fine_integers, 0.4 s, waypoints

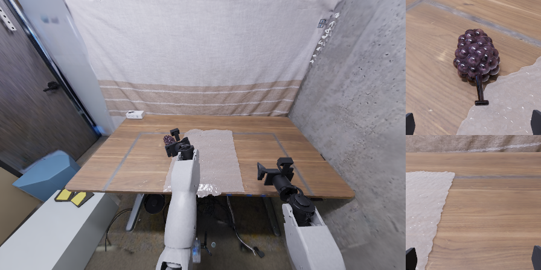R 521 -244 151, 98 1 -22, 0 -100 -1, 89. L 700 221 106, 75 47 -47, 53 -85 0, 89. Base. Camera 155 61 639, 77 0 -64, 0 -100 0
52129,-24433,15128,-24425,96,-19548,8887,70043,22078,10567,-23768,-6802,-14269,8886,0,0,0

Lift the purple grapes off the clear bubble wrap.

52115,-24433,15103,-24426,96,-19548,8887,75121,25334,9462,-24447,-7689,-12713,8886,-24,-23,0
